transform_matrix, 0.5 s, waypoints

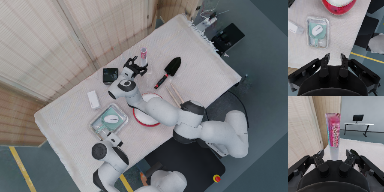R 703 -128 201, 29 -90 -31, -95 -31 -1, 78. L 362 355 256, 0 0 -100, -97 -23 0, 40. Camera 284 174 1484, 17 -13 -98, -61 -79 0
right matrix: 0.086 -0.952 0.293 0.703 -0.298 -0.305 -0.904 -0.128 0.951 -0.010 -0.310 0.201; gripper: 0.078
left matrix: 0.229 -0.973 -0.004 0.362 -0.973 -0.229 0.000 0.355 -0.001 0.004 -1.000 0.256; gripper: 0.040

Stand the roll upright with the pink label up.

right matrix: 0.078 -0.953 0.291 0.681 -0.299 -0.301 -0.905 -0.073 0.951 -0.017 -0.309 0.219
left matrix: 0.228 -0.974 -0.004 0.363 -0.974 -0.228 0.002 0.355 -0.002 0.004 -1.000 0.256
